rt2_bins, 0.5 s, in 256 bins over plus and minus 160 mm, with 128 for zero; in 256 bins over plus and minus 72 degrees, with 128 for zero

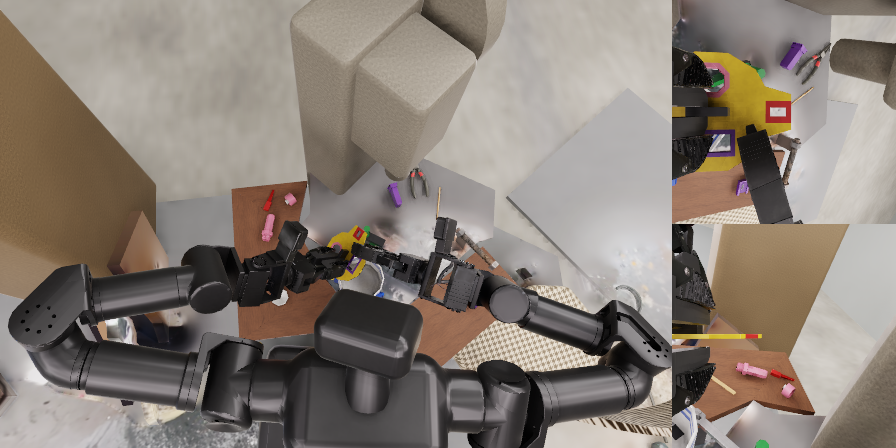R 314 8 278, 41 80 -45, 20 -56 -80, 20. L 289 60 264, 40 -66 -64, -64 -70 32, 8. Camera 20 58 1302, 32 1 -95, 6 -100 1

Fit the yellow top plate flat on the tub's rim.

0 119 111 138 128 128 128 193 128 128 128 128 128 128 255
